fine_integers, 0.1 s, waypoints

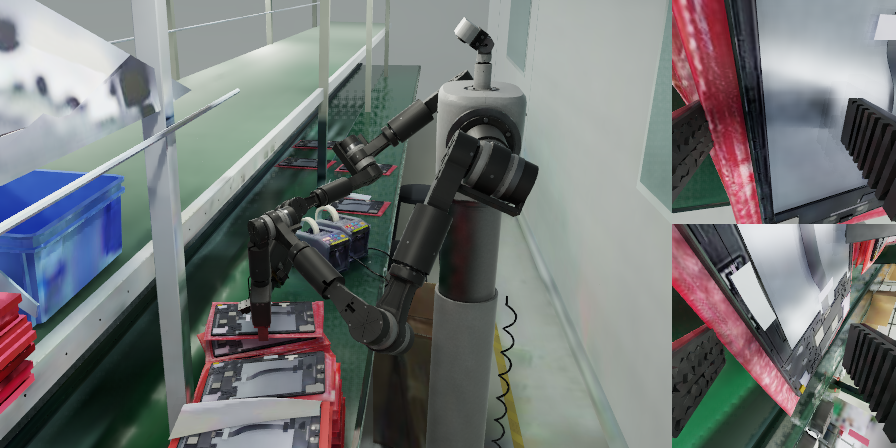R 550 225 155, 23 76 -61, 15 59 79, 63. L 503 374 143, 5 -25 -97, 21 -94 26, 65. Camera 125 1767 930, 13 -93 -34, -99 -14 0
54983,22504,15527,3598,26781,13148,6273,50283,37386,14344,28630,3081,340,6509

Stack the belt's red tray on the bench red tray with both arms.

54897,23670,15406,3690,26792,13239,5979,50452,38035,13944,28636,2870,332,6012
